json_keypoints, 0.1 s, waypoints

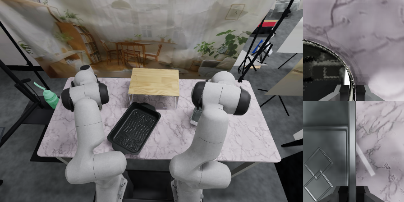R 501 -438 61, -8 3 -100, 91 -42 -8, 9. L 652 466 20, -2 0 -100, 99 15 -2, 8. Camera -180 -26 1122, 57 2 -82, 4 -100 0
{"right": {"points": [510.5, -442.0, 180.6, 488.0, -432.2, 62.2, 514.6, -444.4, 59.8]}, "left": {"points": [653.9, 465.6, 140.4, 665.3, 467.7, 20.1, 638.1, 463.6, 20.6]}}

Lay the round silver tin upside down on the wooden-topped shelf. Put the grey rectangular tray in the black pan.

{"right": {"points": [518.8, -444.4, 172.1, 500.5, -436.1, 53.4, 518.6, -444.4, 51.7]}, "left": {"points": [657.8, 469.6, 133.3, 667.7, 470.4, 13.3, 647.9, 467.5, 13.3]}}
